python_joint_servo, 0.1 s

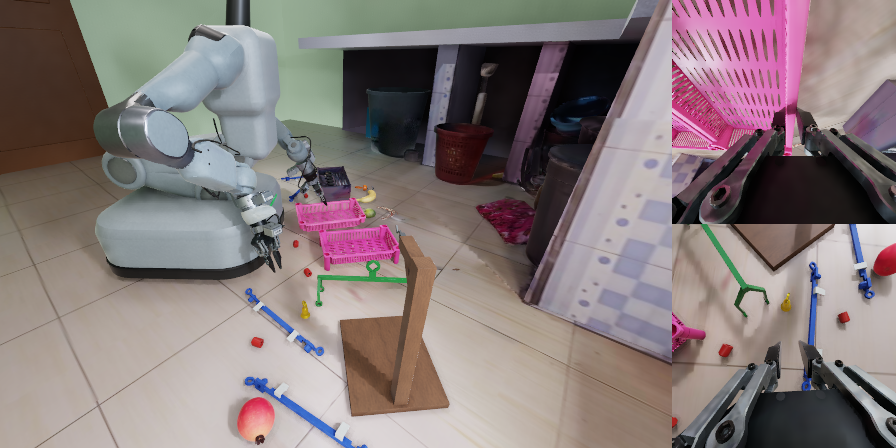R joints -83 24 -33 124 79 28 69, 118 -330 134, 34 -31 -89, -53 -84 9, 26. L joints 89 -45 4 -114 109 -14 53, 242 244 90, 41 7 -91, -23 97 -3, 14. Camera 328 -1060 712, -2 87 -49, 100 3 0
right.servo_j([-1.456, 0.414, -0.569, 2.164, 1.386, 0.485, 1.197])
right.gripper.move(0.026)
left.servo_j([1.551, -0.782, 0.063, -1.986, 1.904, -0.248, 0.916])
left.gripper.move(0.014)

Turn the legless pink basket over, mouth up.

right.servo_j([-1.431, 0.535, -0.511, 2.041, 1.385, 0.418, 1.349])
right.gripper.move(0.025)
left.servo_j([1.514, -0.824, 0.099, -1.893, 1.947, -0.248, 0.891])
left.gripper.move(0.000)
